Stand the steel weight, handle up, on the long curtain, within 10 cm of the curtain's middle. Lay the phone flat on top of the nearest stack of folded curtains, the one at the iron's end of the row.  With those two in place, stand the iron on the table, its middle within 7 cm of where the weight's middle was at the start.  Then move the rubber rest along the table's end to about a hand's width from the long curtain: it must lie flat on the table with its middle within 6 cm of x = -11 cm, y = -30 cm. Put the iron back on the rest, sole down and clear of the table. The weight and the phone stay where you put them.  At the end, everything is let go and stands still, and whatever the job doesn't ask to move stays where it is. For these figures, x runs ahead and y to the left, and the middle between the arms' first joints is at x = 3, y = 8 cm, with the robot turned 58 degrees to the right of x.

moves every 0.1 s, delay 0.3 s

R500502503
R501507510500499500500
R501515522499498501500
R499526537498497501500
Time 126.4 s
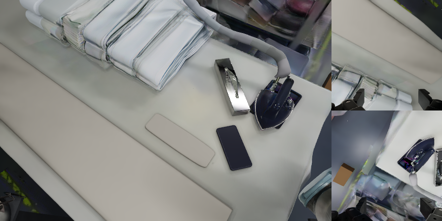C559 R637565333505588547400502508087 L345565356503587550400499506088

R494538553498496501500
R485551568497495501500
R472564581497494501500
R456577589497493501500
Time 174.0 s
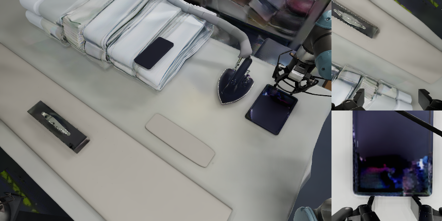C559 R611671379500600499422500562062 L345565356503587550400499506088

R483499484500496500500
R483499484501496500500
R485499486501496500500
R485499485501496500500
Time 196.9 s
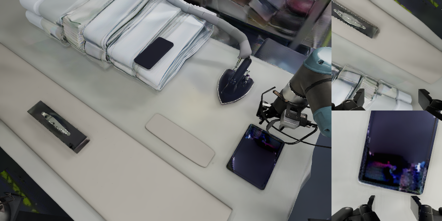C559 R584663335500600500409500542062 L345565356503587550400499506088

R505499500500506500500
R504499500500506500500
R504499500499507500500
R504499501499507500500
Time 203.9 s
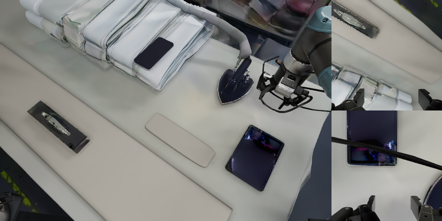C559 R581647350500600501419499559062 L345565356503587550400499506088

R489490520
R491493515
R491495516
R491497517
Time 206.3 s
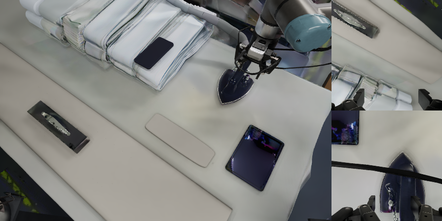C559 R567642378500600500417500556062 L345565356503587550400499506088

R495501509
R495501508500499500500
R496501507
R496501507
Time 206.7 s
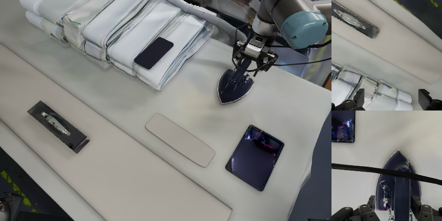C559 R566642381500600500417500556062 L345565356503587550400499506088

R496501506
R496501505
R497501505
R497501504
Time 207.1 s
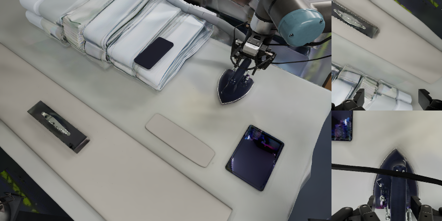C559 R565642383500600501417500556062 L345565356503587550400499506088

R497501504
R497501504
R497501504
R498501504
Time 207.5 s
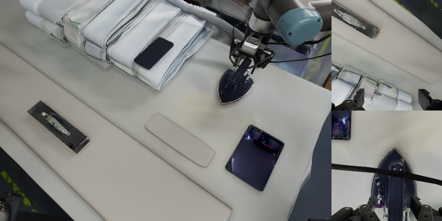C559 R564642384500600501417500556062 L345565356503587550400499506088

R498501503
R498501503
R498501503
R497501504
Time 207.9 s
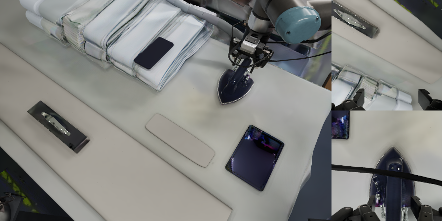C559 R564642385500600501417500556062 L345565356503587550400499506088

R498501504
R498501503
R498501502
hold
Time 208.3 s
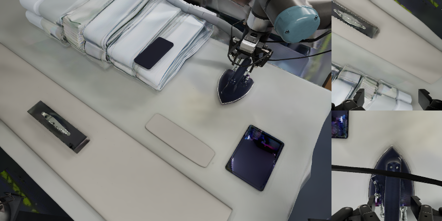C559 R563642386500600501417500556062 L345565356503587550400499506088

hold
hold
hold
hold
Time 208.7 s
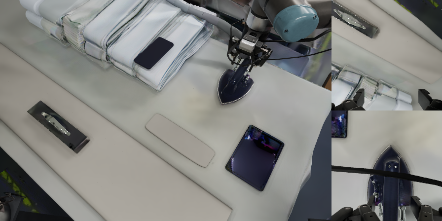C559 R563642386500600500417500556062 L345565356503587550400499506088

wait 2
R500505499499500500494
R500511499499500500494
R499516498499501500494
R499520498
R499523498
R499523499
R499523499
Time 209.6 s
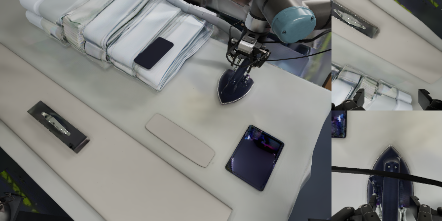C559 R563644386500600500417500556057 L345565356503587550400499506088

R500523499
R500519499
R500515499
R500509499500500500460
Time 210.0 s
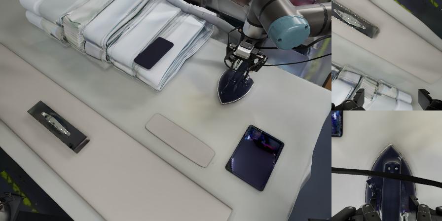C559 R562649386500600499417500556056 L345565356503587550400499506088

R500505499500500500460
R500491500500500500460
R500478500
R500463500500500500460
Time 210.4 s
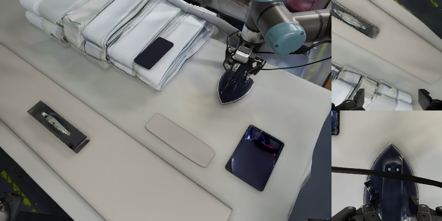C559 R562653386500600499417500556056 L345565356503587550400499506088

R500451501501500500466
R500456502501500500467
R500467502501500500467
R500479502
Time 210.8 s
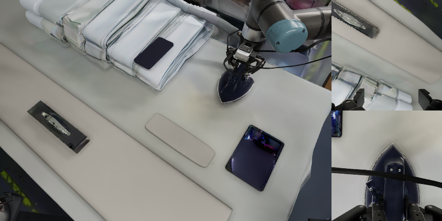C559 R562650385500600498417501556033 L345565356503587550400499506088

R499487502
R499491502
R499494502
R500497501
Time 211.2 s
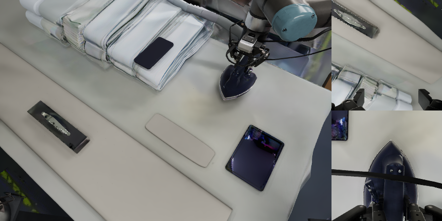C559 R562642385500600498417501556032 L345565356503587550400499506088

hold
hold
hold
R500502500
